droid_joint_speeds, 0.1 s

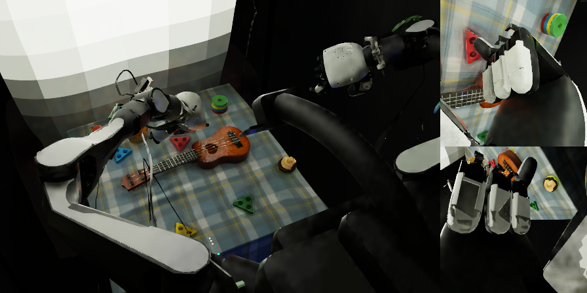R joints -27 -27 75 -90 62 -16, 414 -367 153, 1 0 -100, -45 -89 -1, 56, tips 40 115 72, 44 38 85, 26 79 3, 39 82 -12, 57 74 -22. L joints 14 -89 91 150 -29 -34, 548 31 45, 17 36 -92, 27 -91 -30, 42, tips 23 -106 81, 23 -42 87, 19 -76 14, 35 -75 4, 52 -75 -7. Camera -245 248 857, 62 -29 -73, -42 -91 0

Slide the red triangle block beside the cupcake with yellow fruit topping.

[0.00, 0.00, 0.00, 0.00, 0.00, 0.00, 0.35, 0.000, 0.000, 0.000, 0.000, 0.000, 0.000, 0.000, 0.000, 0.000, 0.000, 0.000, 0.000, 0.000, 0.000, 0.000, 0.08, -0.03, 0.03, -0.11, 0.09, 0.11, 0.59, 0.000, 0.000, 0.000, 0.000, 0.000, 0.000, 0.000, 0.000, 0.000, 0.000, 0.000, 0.000, 0.000, 0.000, 0.000]
